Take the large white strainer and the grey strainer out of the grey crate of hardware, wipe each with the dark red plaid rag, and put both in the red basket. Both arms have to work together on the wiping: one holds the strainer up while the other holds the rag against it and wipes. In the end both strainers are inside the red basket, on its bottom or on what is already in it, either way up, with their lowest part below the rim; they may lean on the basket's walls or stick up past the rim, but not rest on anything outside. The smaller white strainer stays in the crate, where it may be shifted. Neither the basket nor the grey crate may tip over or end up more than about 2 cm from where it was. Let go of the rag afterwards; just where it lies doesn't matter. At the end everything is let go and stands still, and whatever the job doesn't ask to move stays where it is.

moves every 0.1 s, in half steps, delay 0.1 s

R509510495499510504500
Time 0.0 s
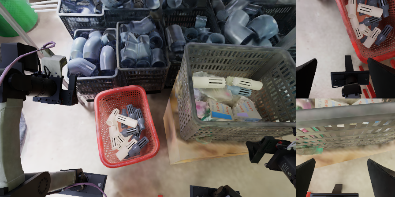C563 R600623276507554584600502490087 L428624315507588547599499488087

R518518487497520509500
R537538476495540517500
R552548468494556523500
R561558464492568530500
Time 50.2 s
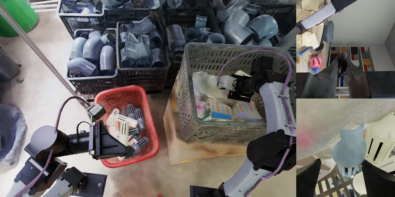C563 R621660347504593536519464591068 L492608267599500516500400501015

R497526521
R497526521
R497526521
R497526521
R497526521
R497526521
R497526521
R497524521
R497526521
R497526521
R497524521
R497526521
R498524525500496500508
R498522527502496500508
R498522529502496500506
R501522532
R501522532504494497500
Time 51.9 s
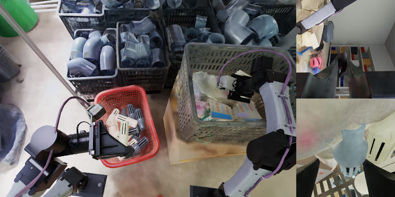C563 R621660346503594535520465592073 L492608267599500516500400501015

R501522532504494497500
R501522532504494497500
R501522532504494497500
R501522532504494497500
R501522532504494497500
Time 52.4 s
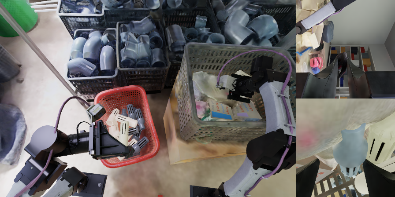C563 R621660346503594535520465592073 L492608267599500516500400501015

R501522532506494497500
R501522532506494497500
R501522530504494497500
R501522530504494497500
R501522532506494497500
R501522532506494497500
R501522530504494497500
R501522530504494497460
R501522532506494497460
R497524519500494500460
R492526503494496501460
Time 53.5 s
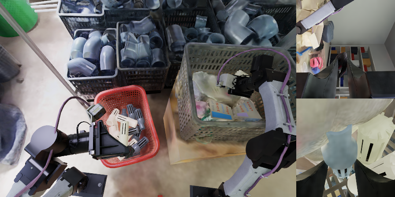C563 R622659350504592539518461590044 L492608267599500516500400501015

R495526505496496501460
R495526505496496501460
R493526505496496501490
R493526505494496501490
R495526505494496501490
R495526505
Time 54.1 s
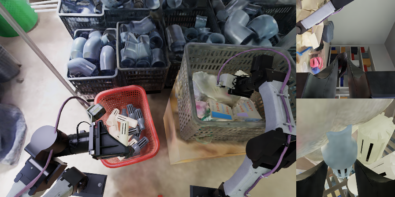C563 R622659350504592539518461590044 L492608267599500516500400501015

R495526505
R493526505
R495526505
R495526505
R493526505
R495526505
R495526505
R493526505
R495526505
R495502505502496500490
R497480505508496499490
R494442501516498498490
R492404499526498496490
R453370485531500505490
R412342469537504516490
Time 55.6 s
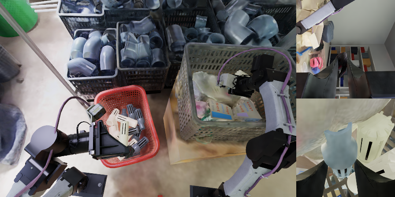C563 R622657350504591540518460590044 L492608267599500516500400501015

R382330456541506528490
R355338452540504536490
R350362445535504541490
R355382438529504544490
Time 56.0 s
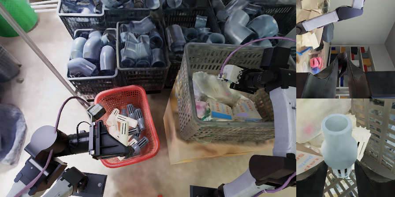C563 R608633344498582557525445580044 L492608267599500516500400501015

R360390431527504546490
R360394423526504549490
R363394416526502551490
R365396414526500553490
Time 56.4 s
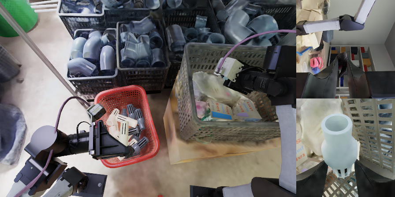C563 R587614335484570570537439570044 L492608267599500516500400501015

R368400409527496556490
R371404403525494559490
R372414396522490561490
R372420393520486562490
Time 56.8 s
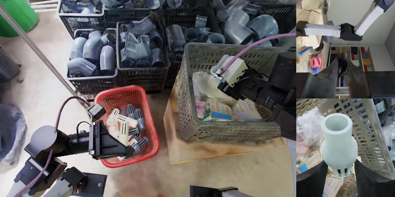C563 R567597323467550580550437560044 L492608267599500516500400501015

R373434386512482565490
R377446384507478568490
R380472381499476569490
R384496379490472568490
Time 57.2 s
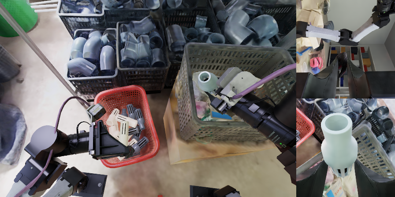C563 R545584306443525578560447560044 L492608267599500516500400501015

R390540382477472562490
R399570388468472556490
R414594402464474544490
R426604414463478536490
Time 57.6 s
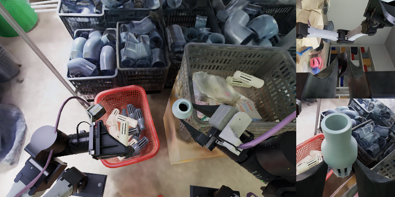C563 R525588287423508564559470575044 L492608267599500516500400501015

R442590430468484529490
R456574440473486524490
R473552456479492521490
R482540460484492517490
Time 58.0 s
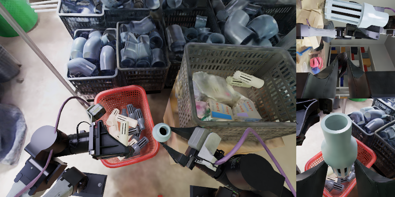C563 R515603276416506554553488584044 L492608267599500516500400501015

R487528468488494514490
R489522471490494512490
R492516475492496511490
R494514477494496511490
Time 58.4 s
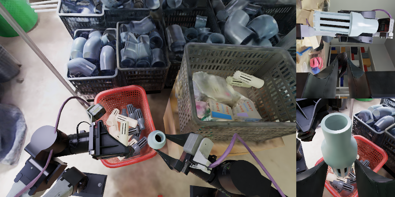C563 R512607273414505551551495586044 L492608267599500516500400501015

R499508482495498509490
R502506486497498507490
R502502488497498507490
R502502486499498504490
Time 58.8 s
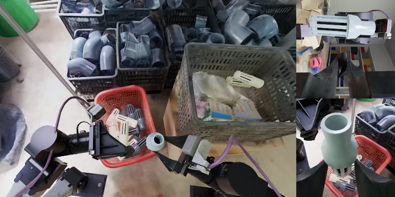C563 R511609272414504551550498586044 L492608267599500516500400501015

R502502486
R502500488
R504500487
R504500487
R504500487
R504502487
R502502488
R502502490
R500504490
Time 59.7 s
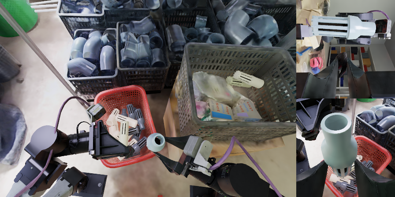C563 R511608271414503550550498586044 L492608267599500516500400501015

R501504492
R501504492
R501504492
R501504492
R501504492
R501502494
R499500496
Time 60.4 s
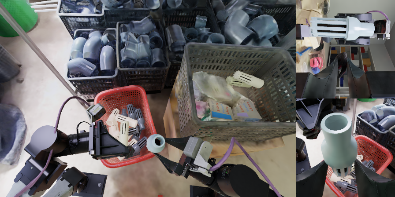C563 R511609271413503550550498587044 L492608267599500516500400501015

hold
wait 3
L513490508
L525480518
L544466519
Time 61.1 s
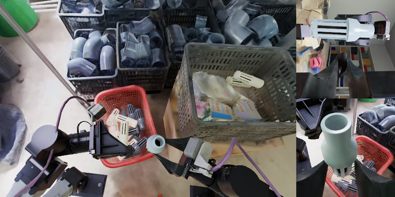C563 R511609270413503550550499587044 L493608268599501515501400502015

L553456514
L548456509504494499490
L538462510504492497490
L522476511504490497490
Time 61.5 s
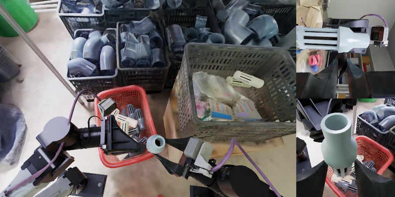C563 R511609270413503550550499587044 L501603269599502512502400503015

L512490510504492499490
L504502510504494497490
L499512508504494497490
L502536510
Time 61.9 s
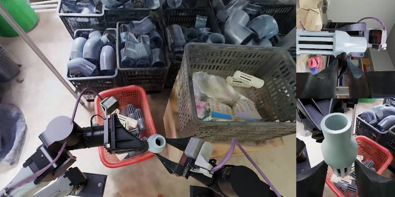C563 R512609271414502551551499586044 L503602270599501514500400501015

L506566513
L504580514495496505490
R497500496 L500588516493496507490
R497498494 L499590516493496507490
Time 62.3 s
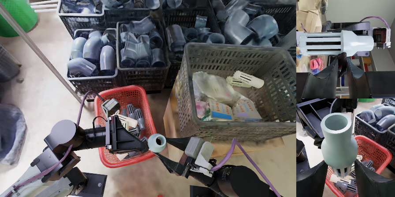C563 R512609271414503552552499586044 L503607270599498514498400498015

R497498494 L497586517493496507490
R495498495 L498572514493496507490
R495496495 L498558512493496507490
R495496495 L500532510495496505490
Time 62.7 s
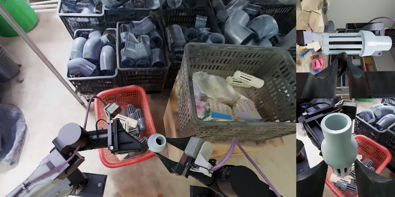C563 R512609271415503552552499585044 L502616271599498514499400499015

R497496494 L501514506495496505490
R497496494 L505490503497496505490
R495496495 L508468501
R495496495 L508444501
